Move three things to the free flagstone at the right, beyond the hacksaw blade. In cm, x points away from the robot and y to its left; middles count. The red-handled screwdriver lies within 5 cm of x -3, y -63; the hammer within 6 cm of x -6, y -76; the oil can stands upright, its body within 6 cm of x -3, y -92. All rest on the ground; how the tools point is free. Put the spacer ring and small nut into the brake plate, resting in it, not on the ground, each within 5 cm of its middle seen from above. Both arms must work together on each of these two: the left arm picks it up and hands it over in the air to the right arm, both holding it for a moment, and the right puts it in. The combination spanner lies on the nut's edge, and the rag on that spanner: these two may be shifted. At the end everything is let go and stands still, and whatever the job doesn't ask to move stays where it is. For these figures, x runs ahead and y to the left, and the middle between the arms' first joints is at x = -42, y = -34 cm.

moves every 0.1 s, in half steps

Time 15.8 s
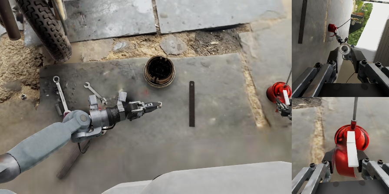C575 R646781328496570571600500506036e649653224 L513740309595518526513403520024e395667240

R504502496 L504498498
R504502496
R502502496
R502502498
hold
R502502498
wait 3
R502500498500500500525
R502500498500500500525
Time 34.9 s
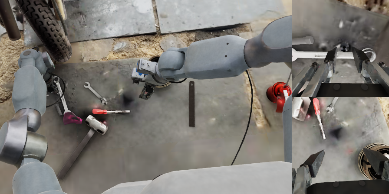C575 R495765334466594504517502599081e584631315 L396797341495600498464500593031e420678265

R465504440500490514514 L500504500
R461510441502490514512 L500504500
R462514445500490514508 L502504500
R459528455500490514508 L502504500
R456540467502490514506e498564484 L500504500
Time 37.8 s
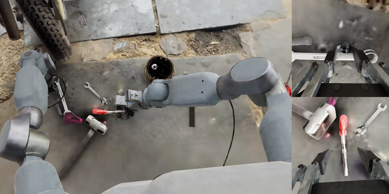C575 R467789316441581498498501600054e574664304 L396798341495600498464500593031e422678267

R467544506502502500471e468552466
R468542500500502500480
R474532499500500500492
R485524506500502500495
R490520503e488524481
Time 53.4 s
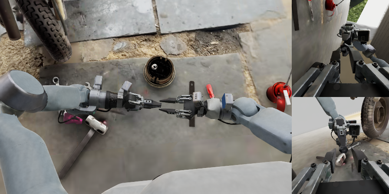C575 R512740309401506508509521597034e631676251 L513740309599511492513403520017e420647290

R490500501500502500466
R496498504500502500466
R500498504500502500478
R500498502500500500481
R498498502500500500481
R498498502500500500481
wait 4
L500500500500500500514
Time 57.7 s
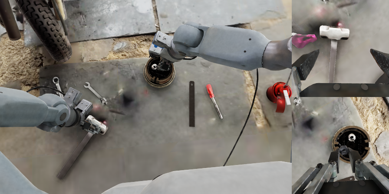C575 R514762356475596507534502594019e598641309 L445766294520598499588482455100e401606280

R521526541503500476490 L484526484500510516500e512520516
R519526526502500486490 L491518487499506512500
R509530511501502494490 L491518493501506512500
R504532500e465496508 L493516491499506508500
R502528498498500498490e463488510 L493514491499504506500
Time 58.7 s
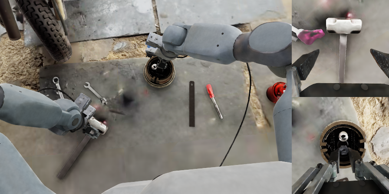C575 R516774362488599509534496594019e578638315 L440773292501600500585499447100e407612286

R508510503 L496506496
R506502503 L498504496
L498502496
L498502496
L498502496
L498502496
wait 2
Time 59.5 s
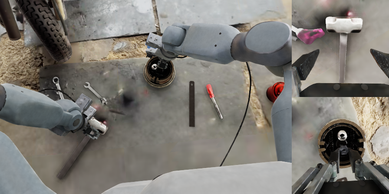C575 R516775363489599509534495594019e576638315 L439774291501600500585499447100e408614287

hold
hold
R500518500 L498530498500502500460
R500536500 L498560496500504500460
R502530496 L498544496500504500465
R503526494 L500544500500502500482
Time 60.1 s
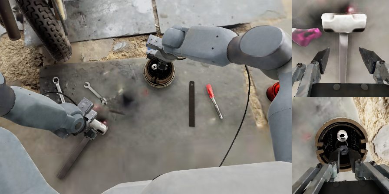C575 R517779363489599509534496594019e575641314 L439781290500600499584499445061e410620289

R500526500 L502560504502502500492
R501526494 L500562500500502500494e504560496
R503522494 L500550500e499550492
R500512498498500500514e486502500 L500536504502498500495
R498506496498500500508e486498500 L500530502
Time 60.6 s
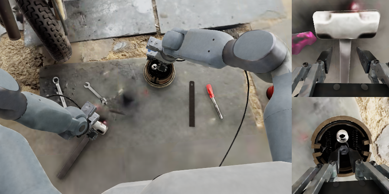C575 R517784363488599508535496594020e572644313 L439794290500600499583500444050e412632289

R500502500500498498506 L502522502
L502518502
L502510502500500498460
L504502502500500498460
L502500504500500500465
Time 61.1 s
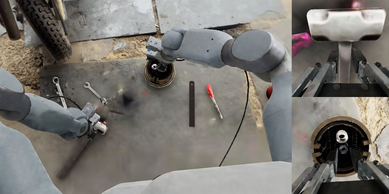C575 R517784363489599508534496594027e571643314 L439798290500600499583499444024e413635289

L502500504500500500478
L502500504502500500478
L502500504502500500478
R500476498 L502488504
R500450498 L502474504
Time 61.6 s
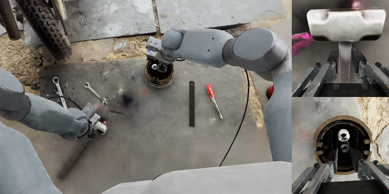C575 R517783362489599508533496594027e572643314 L439797290500600499583500444024e413635289

R500432504 L502454504
R495430505 L502440504
R496432502 L504426502e462440479
R496432502 L504416502e457434471
R498458502 L508446503
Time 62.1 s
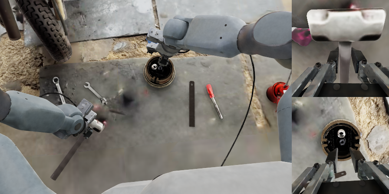C575 R517765363489599508534496594027e578630316 L438782290499600499583500445024e406622285

R496484504e498480504 L511478507
Re494490501 L506494503
R502498504 L504496502
R502498504 L504496502
R502498504 L504496502
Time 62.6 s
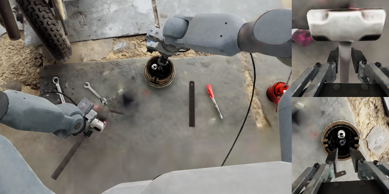C575 R517764363489599508534496594027e578628316 L439780290500600500583500444024e405621284

L502496502
hold
hold
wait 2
R506492481496510514500 L517486506501492490490
R513484461493520525500 L535474510501484478490
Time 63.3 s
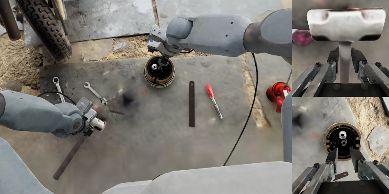C575 R518763361483598508539499592027e583627316 L441778290505600500585496447024e403619283

R520482452491522529505 L549466516501480472490
R508480447488518531505e577484481 L548462520501478472490
R508482447486518531507e569484478 L550462518499478472490
R518482448487518529500 L550462518499478472490
R518484446485520528505 L552460520497478471490e465502456
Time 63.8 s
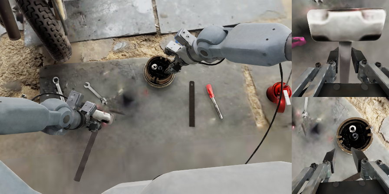C575 R522758351458591505553520582034e605625309 L453769294529596502590473465024e395616273

R511484443482518530500 L552460520497478471490e467506456
R507482440480516530505 L554462520496478469490
R513482443480518530500 L552462516494480469490
R512482447480516530505 L550464516494482469490
R512484445478516530500 L550464518494482469490
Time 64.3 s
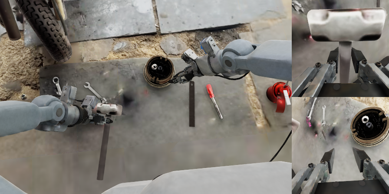C575 R526753338436577500557547567040e622628299 L466759298553585504584448483024e390618266

R512482447478516530505 L552464518492482469490
R514482447477514527500 L554464520492484469490
R514482447477512527506 L558466523494486467490e495532489
R514482451476512529500e537530456 L560468521494488465490e497538492
R517484454477512527505e533532458 L562468521492488463490
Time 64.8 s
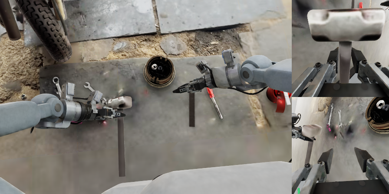C575 R529747325418557495548573548047e631634289 L480751302574567507567426497024e389624264

R517484456475514527500 L564470524492490463490
R511482457475512527505 L567472526496494463490
R511486459475508527500 L567474526496494463490
R502486462475508527500 L567478526498496464490
R498490468473508525500 L569480526500498462490e530570518
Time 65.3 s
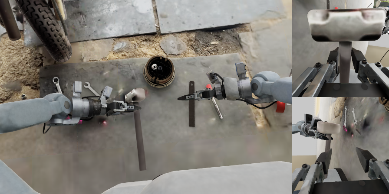C575 R531742315406534493531592525052e634640284 L496745307591541508541409503024e395635270

R487488472475504525500 L565482526500498464490e533572514
R484492484479502522500 L554484524501498470490
R485494488484502516500 L544486521503498476490
R493498493491502509500e497520494 L528488515502498484490
R491496495491502507500e497520494 L525488513502498486490
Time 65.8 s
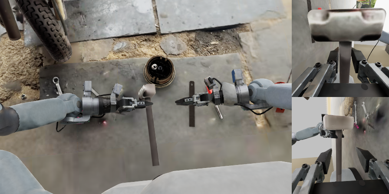C575 R527740312402519491518598510052e631648285 L506744311597523508523403502024e401647273

R486492498491500509500 L527484513500498484490
R486492498491500511500 L529484513500498484490
R488494499493500509500 L525484513502498486490
R492498497495500505500 L521486510501498488490
R490496499495502507500 L521484510502498486490
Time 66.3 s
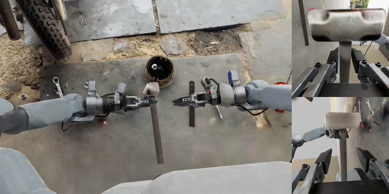C575 R524739311401512491512599504052e628651285 L510743312598515508515401501024e405652274

R490494499493502507500 L521482510502498486490
R491496495493500507500 L521484512501498488490
R494496499495500505500 L515486510501498490490
L511486507501498492490
L507486505
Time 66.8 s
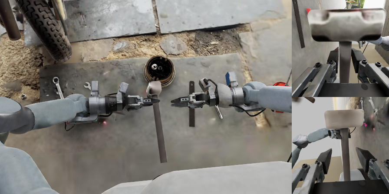C575 R523739311401509491509600500052e627653285 L512743313599511509511401501024e408655275

R500496500 L507486505
R500496500 L507484505
L505490505
L504494502
L502496500
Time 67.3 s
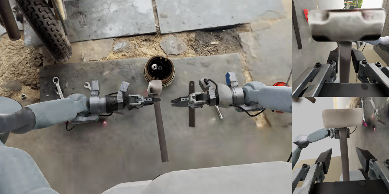C575 R523739311401508491508600500052e626653286 L513741314599509509509400501024e408655275

hold
hold
R476504497
R454506495
R462506494
R471506493500498498493
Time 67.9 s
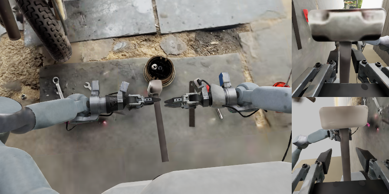C575 R517739310401507491507600500052e624655287 L513741314599509509509400501024e408655275

R470510497502500498493
R466506494502500500495
R483506494
R486506496500500498495
R484506498
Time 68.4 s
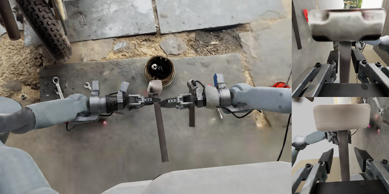C575 R511740310401508491508600501044e622656287 L513741314599509509509400501024e408655275

R482504496
R486504496
R486504496
R484504496
R484504496
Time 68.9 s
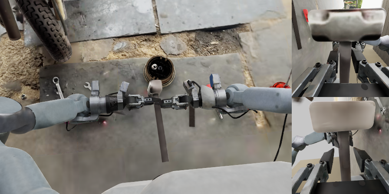C575 R508740310401508491508600501042e621657288 L513741314599509509509400501024e408655275

R492504497500500498460
R496504498500500498460
R498504498500500498470
R500502500500500500477
R500502498500500500477
R500502498500500498477
hold
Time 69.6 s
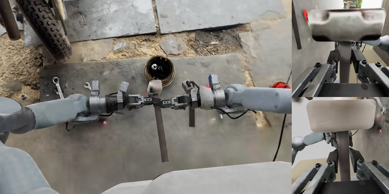C575 R507740310401508491508600501024e621657288 L513741314599508510508400501024e408655275

hold
hold
hold
L500502500500500502524
L500502500500500502524
L500500500500500500519
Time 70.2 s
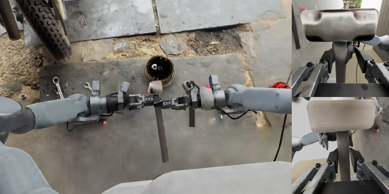C575 R507742309401510491510599501024e621657288 L514740314599508509508400501044e408655275

R496492502 L496506504500500502505
R496490502 L496508502
R496492502 L496508500
R496492502 L498508496
R517492506 L469504492
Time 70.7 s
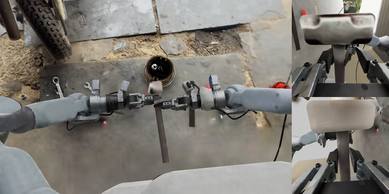C575 R508742309401510491510600501024e622657288 L513739314599507509507400501047e407654275

R539492509500500500490 L439500489500500504500
R541496513502502496490 L438504493
R542500517505502489490 L443498487501498508500
R544502519508500483490 L438494481503496510500e449468458
R550506518509500479490 L426490481503494512500e442462445
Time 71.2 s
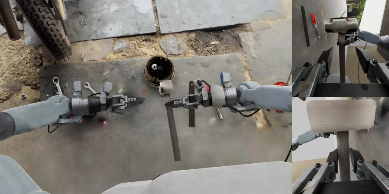C575 R518743310402518491518598503024e627652286 L498739313598513512513401499047e399649269

R531502514506502487490 L461492485501496506500
R527500513504500486490 L466488484503494510500
R537506514507500479490 L450486478506490521500
R546508519509502477490 L440484479506490521500
R550508522509500477490 L449478474504490519500
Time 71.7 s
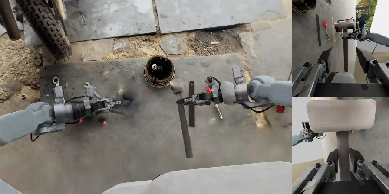C575 R530747313408538492537592508024e634642283 L483736310594528522529404496047e387637255

R548508518509498475490 L444478475506488521500
R542506519509500479490 L450480476506490517500
R544506519509500479490 L454480477506490517500e472466416
R548510518509500475490 L446480476508488521500e473464400
R544508519509500477490 L452482480506488517500
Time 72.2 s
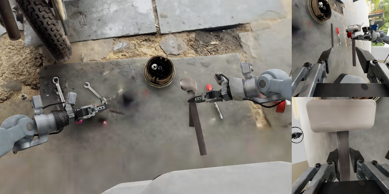C575 R543751316419558494557581514024e639634280 L467731306584543535547412495047e378625234

R544506521509500477490 L456480479508488515500
R548508522509500475490 L446478480510488519500
R546508519509500479490 L452482480506488517500
R552510522509500475490 L483488490503494506500
R562514523510498469490 L503496494
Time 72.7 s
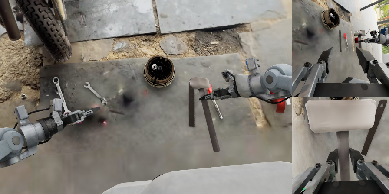C575 R554755319432573497571567519024e642629277 L457728303575549544557418495047e377619218

R542506521507500479490 L503502494
R544506523507500479490 L503502494
R558512523509498471490 L503502494
R548510522509500477490 L503504494
R548510522509500479490 L500504496
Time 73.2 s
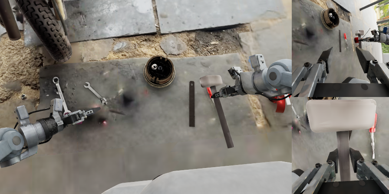C575 R568758322450586500584549524024e644625275 L457727303575549544557418494047e377619218

R558512521507498471490 L500502496
R550510520507500477490e495480511
R550508524509498477490e492480515
R561514525510496469490
R552510522507500477490
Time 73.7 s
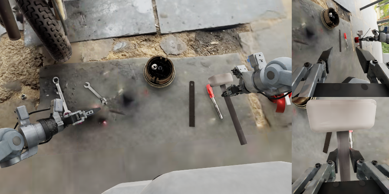C575 R581762325471596504592526529024e642621278 L458727302575549544557418494047e377619218

R554510522507500477490
R565514528508498469490
R556510525507498475490e485486524
R554514522507498475490e481488528
R569520528508498467490
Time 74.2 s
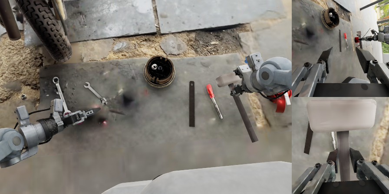C575 R591766328489599506594508532024e639620282 L457728302575549544557418494047e377619218

R561516525507500475490
R556528523507500479490
R562546521507498475490
R564548520505498474490e463520540
R554554516504500480490e464526534
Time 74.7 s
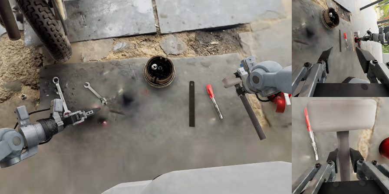C575 R602776331508599510593489534024e632625290 L457728302575549544557418494047e377619218

R544560517506500487490
R541558515503502488490
R535550512503502492490
R524540515505502495490
R522530517505502495490
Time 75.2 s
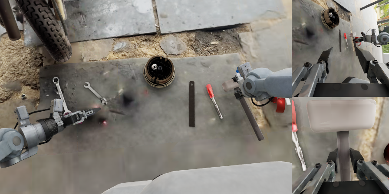C575 R605789331512599510593485534024e626633295 L457728302575549544557418494047e377619218

R522518515
R520514514
R520514516
R520514514
R520510514
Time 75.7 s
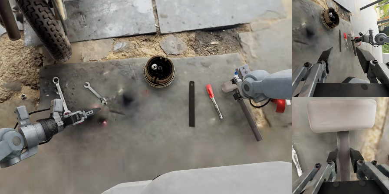C575 R606794331512599510593485534024e624637295 L457728302575549544557418494047e377619218

R520510514
R520510516
R520508514
R520504514
R520500514
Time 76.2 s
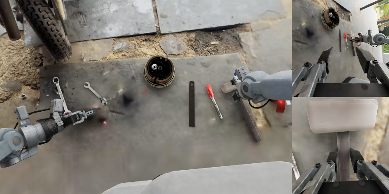C575 R606796331512599510593485534024e623639296 L457728302575550544557418494047e377619218

R520498516
R520498516
R520498514
R520498516
R520498516
R520498514
R520498514
R518498514
R518498514
R520498514
R520498514
R518498514504500496515
R518498514504500496515
R518498514502500496512
R516500502500500496505
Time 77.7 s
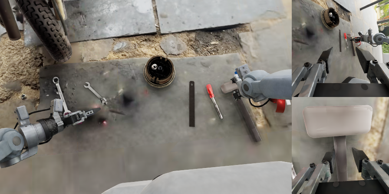C575 R607796333513599512593484533036e623639296 L457728302575550544557418494047e377619218

R512500499
R510500499
R510500499
R508500499
R508462499
R506426497
R500398504
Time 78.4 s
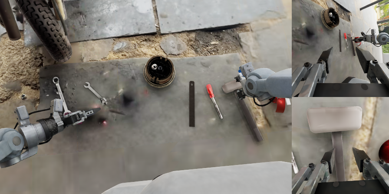C575 R609789332515598511593482533039e626634294 L457728302575550544557418494047e377619218

R487388505
R476386499
R478386499
R480432500
R480478502
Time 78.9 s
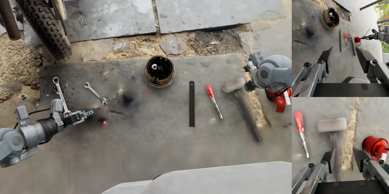C575 R609764334515598513593482533039e637617286 L457728302575550544557418494047e377619218

R487498494
R490500497
R490500497
R490500497
R492500499
R494500499
